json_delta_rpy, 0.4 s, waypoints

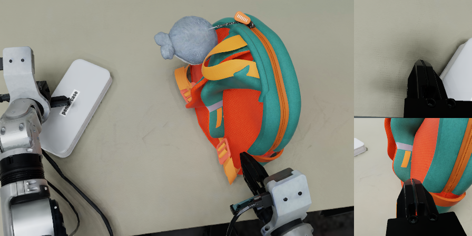R 239 -90 124, 90 37 -24, 38 -93 1, 0. L 427 294 24, 76 11 -64, 15 -99 1, 0. Camera 100 22 681, 35 0 -93, -1 -100 0

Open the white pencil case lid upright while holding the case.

{"right": {"position": {"x": 12.2, "y": 9.1, "z": -8.5}, "rotation": {"roll": -0.2, "pitch": 2.0, "yaw": -0.6}}, "left": {"position": {"x": 1.0, "y": 0.0, "z": 2.0}, "rotation": {"roll": 0.3, "pitch": -0.2, "yaw": -0.2}}}
